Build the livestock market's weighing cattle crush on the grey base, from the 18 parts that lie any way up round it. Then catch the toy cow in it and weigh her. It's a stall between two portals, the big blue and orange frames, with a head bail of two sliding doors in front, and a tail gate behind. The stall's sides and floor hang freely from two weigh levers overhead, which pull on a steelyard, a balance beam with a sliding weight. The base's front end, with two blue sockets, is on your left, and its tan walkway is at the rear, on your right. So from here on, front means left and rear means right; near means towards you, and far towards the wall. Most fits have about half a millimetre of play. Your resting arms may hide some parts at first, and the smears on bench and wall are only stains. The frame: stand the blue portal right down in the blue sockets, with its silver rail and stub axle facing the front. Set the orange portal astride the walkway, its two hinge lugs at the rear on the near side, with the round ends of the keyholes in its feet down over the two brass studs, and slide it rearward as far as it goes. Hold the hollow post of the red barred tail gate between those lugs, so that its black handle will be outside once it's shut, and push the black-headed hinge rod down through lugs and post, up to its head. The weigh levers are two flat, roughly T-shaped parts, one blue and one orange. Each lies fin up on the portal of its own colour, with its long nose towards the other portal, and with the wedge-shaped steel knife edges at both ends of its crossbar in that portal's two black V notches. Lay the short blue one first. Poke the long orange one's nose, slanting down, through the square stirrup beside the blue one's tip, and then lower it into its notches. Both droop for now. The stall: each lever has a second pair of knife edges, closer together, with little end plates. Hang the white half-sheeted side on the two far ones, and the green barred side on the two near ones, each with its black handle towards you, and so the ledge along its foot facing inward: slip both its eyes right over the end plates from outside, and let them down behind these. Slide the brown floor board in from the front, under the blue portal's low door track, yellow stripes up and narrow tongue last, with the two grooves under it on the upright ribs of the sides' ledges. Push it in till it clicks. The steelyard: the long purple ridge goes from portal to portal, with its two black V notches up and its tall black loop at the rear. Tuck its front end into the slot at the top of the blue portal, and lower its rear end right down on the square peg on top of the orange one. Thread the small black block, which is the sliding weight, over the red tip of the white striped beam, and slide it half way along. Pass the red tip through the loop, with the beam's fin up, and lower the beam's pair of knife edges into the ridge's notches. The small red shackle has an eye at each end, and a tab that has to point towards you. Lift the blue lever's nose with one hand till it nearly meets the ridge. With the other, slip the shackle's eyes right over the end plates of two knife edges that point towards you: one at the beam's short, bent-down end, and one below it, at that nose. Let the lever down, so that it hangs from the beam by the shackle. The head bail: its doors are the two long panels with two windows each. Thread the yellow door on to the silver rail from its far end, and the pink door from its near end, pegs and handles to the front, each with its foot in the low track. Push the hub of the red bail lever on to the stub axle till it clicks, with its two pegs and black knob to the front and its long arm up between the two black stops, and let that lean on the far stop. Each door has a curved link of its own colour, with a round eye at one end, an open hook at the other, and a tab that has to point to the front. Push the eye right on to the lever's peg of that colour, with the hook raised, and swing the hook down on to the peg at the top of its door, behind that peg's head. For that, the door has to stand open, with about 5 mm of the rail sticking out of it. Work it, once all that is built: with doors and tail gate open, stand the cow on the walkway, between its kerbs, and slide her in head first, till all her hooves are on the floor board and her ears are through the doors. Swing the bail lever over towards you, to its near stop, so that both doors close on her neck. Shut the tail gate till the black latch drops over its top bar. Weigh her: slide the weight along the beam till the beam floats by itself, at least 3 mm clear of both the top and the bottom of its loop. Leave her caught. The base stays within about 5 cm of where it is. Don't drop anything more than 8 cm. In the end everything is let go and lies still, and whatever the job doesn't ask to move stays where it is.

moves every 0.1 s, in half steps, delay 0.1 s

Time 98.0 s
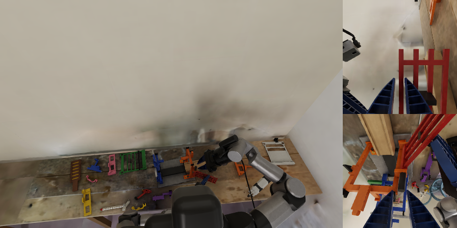C550 R531751361445583510509518402022e620704310 L548768352565500576500600500016e438768290

R526492493544460502500
R532490494548462500500
R534490492548464498500
R534492492540470498500
